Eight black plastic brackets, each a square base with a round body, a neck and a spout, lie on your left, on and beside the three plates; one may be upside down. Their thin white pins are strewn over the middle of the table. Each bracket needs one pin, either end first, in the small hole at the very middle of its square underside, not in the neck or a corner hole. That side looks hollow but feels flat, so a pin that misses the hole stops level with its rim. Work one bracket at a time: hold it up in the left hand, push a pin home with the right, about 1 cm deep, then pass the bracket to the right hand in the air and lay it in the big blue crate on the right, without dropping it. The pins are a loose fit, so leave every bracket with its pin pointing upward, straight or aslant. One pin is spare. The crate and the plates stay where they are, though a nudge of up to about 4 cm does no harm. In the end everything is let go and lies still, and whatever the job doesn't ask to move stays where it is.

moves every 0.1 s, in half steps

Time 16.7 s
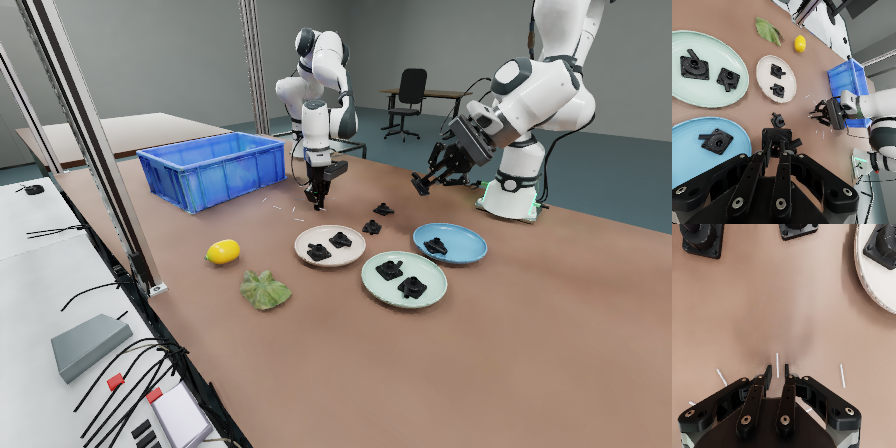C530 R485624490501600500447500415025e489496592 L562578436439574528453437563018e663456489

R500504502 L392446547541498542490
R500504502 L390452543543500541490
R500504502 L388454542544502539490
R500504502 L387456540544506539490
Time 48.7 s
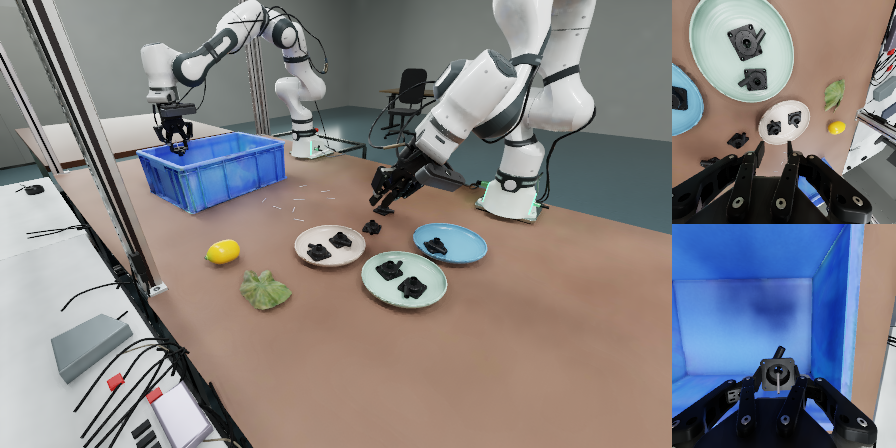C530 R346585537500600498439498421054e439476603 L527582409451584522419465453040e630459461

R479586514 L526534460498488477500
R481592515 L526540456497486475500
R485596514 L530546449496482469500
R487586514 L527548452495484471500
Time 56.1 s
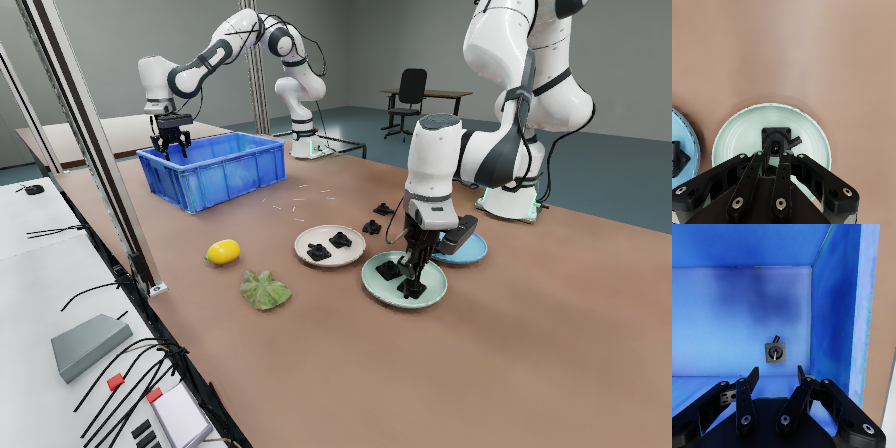C530 R341591537500600498439498421067e436482599 L545618380499600499432499426018e607475446

R522416514504502499493 L503498505502498498482
R524414513504500499493 L503498505502500498482
R528404511504500499493 L503498505500500498482
R526420511 L503498505
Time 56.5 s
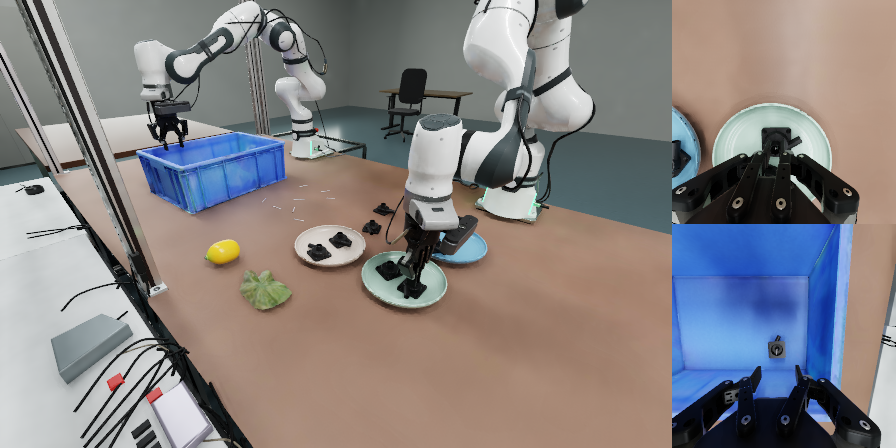C530 R342579536500600498440498420060e438478602 L545619380500600500433499426018e607475446

R538420505504500499500 L504494503
R549422501 L504490503
R558416495506498499500 L504484503
R551434497 L502484502
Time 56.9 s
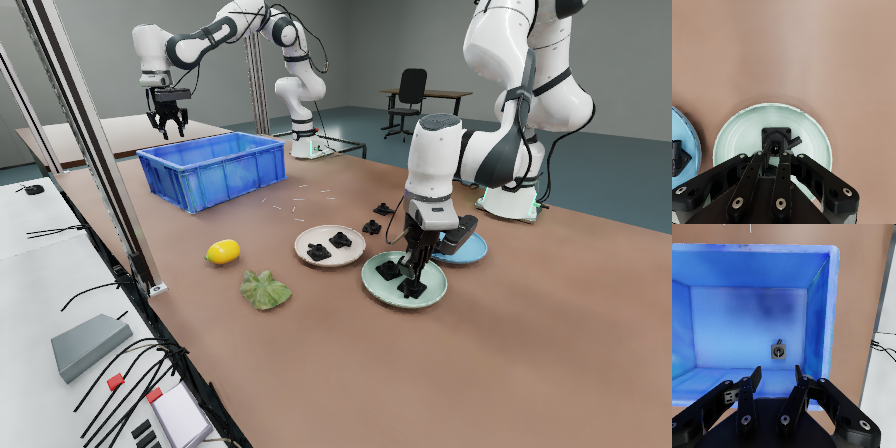C530 R347569534500600498442499418060e440474605 L545618380500600500433500426018e607475446

R563448491504500499495 L502480502
R572464487504500499495 L504474503
R585470481506500499495 L504470503
R571478491 L506472503
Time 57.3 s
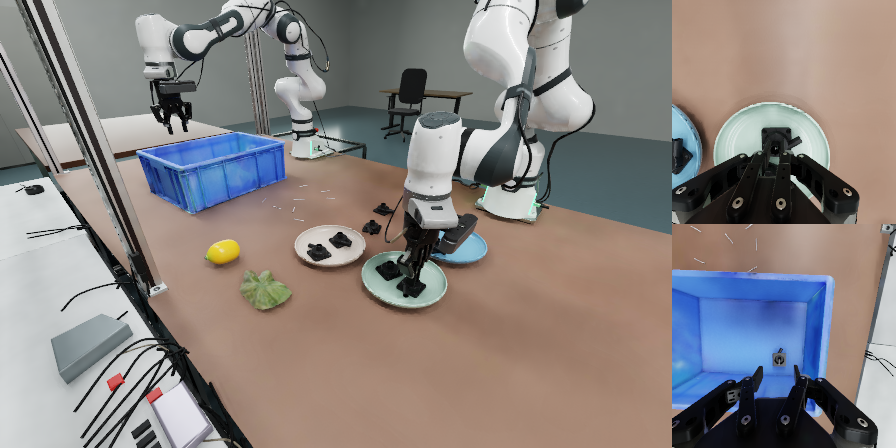C530 R355564528501600498444499417055e443472607 L545617380500600500433500426018e607475447

R575490490504500501500 L507468503
R577500490 L507464503
R588508486504500501500 L510462502
R572508493 L510464502
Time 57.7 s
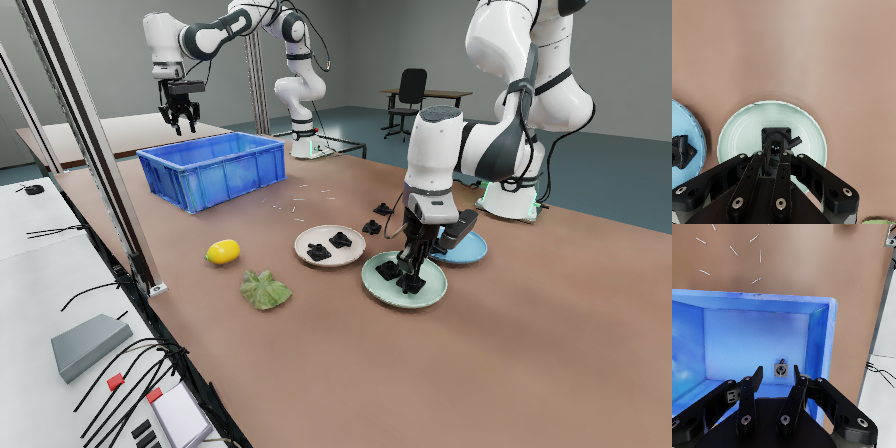C530 R365564523501600499445500416055e447471607 L544615380499600501433500426018e609474447

R574514487502498500494 L510454502
R574518483500498502494 L512444502
R581522479500498502494 L512434502
R568518486 L512440500
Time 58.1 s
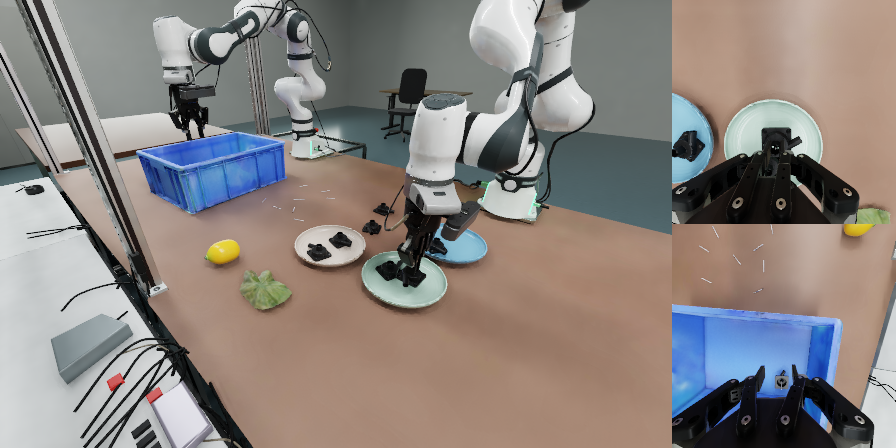C530 R375567517501600500448501415048e450471607 L544609380498600502433500426018e611471449

R572518485 L512440500499508504490
R574518483500500502500 L514444501500514510490
R581522479 L514442503501520516490
R566518486 L517454507503516515490
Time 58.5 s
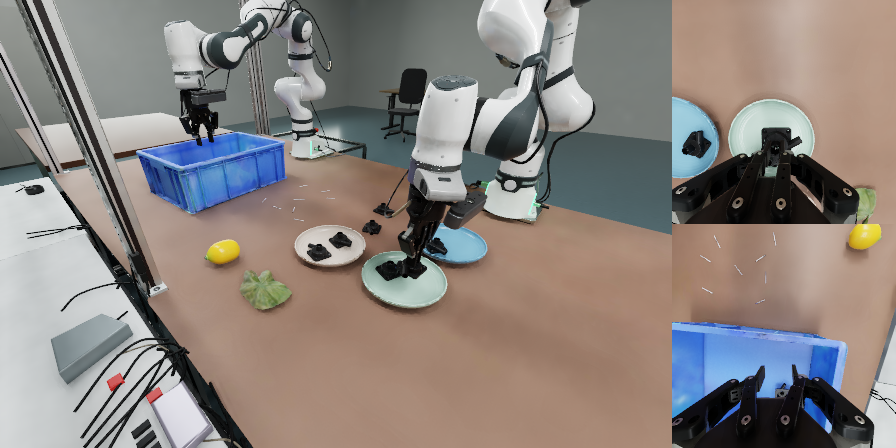C530 R386571512502600500449501414048e453472606 L543602379494600502428497430018e615469450

R568520482500500502495 L514454521505516519490
R569522480500498502495 L511454530504518521490
R576526473500498502495 L505450538505520525490
R561522479 L508458532502516521490
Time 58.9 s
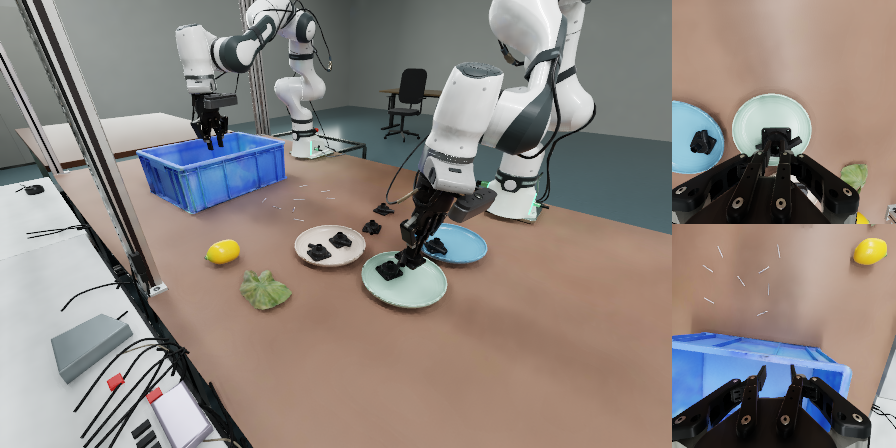C530 R396573507502600500451501413044e456472605 L542597381484598507423492437018e619466451

R564526475 L508458534500516520490
R564530473501500504500 L507460538500516522490
R573532467 L502458543501520527490
R560526473 L506466536498514520490
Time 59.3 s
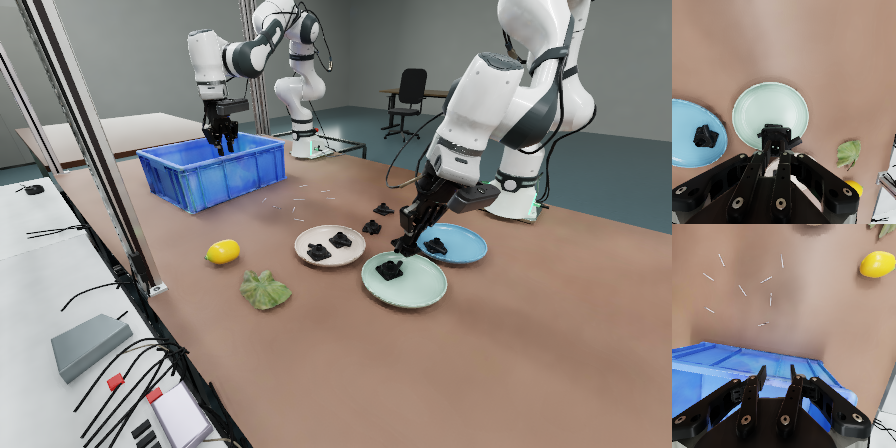C530 R404577504502600500453501412043e459473604 L541593385475596511419486443018e623464452

R561526467500500502494 L508466536498514522490
R564526461498500502494 L505466538498514524490
R572528454498500502495 L502464543497518526490
R558522464 L508470534496512520490
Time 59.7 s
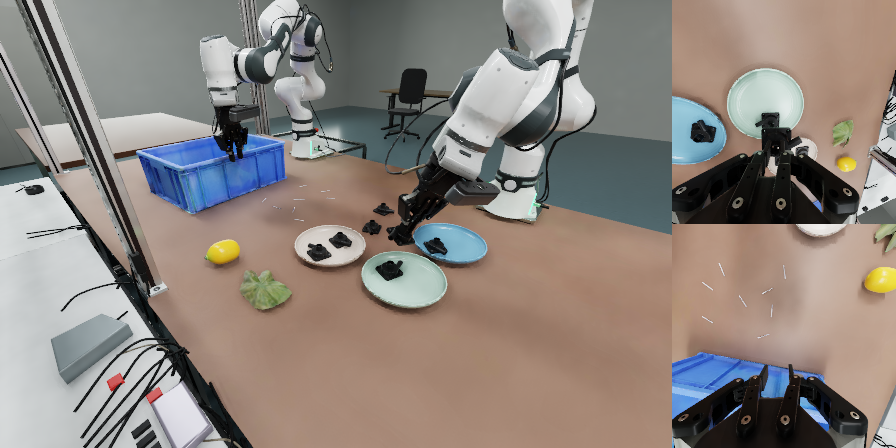C530 R414580499502600501455501411037e462475602 L539588389465592515416477450018e627462455

R562524461 L507470538496512520490
R565524459500500502500 L506470542496514522490
R574526453 L503468547497516526490
R558522462 L509474540496512520490
